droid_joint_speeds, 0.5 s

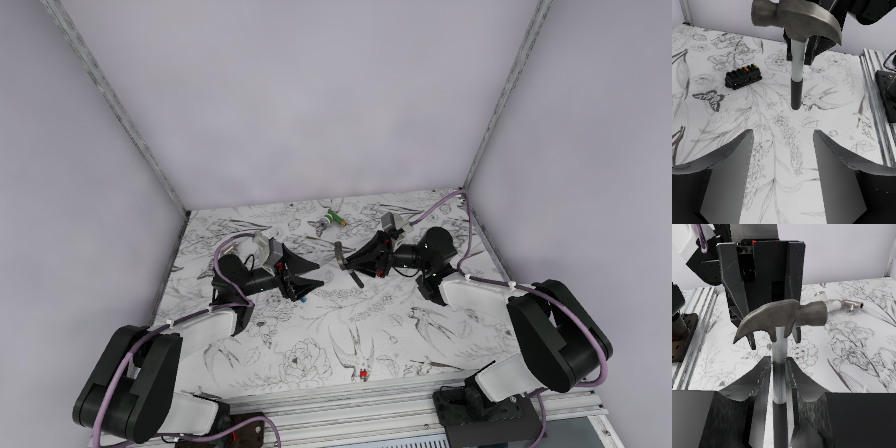R joints 21 86 40 60 -61 15, 284 -29 254, 11 99 12, 99 -10 -5, 12. L joints -18 85 33 60 62 -12, 283 54 217, 17 -98 7, -98 -16 11, 48. Camera -93 21 824, 66 -4 -75, -9 -100 -3

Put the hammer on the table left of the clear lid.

[0.00, 0.00, -0.01, -0.01, 0.00, 0.00, 1.00, -0.14, 0.07, 0.12, -0.04, -0.10, 0.03, 0.47]
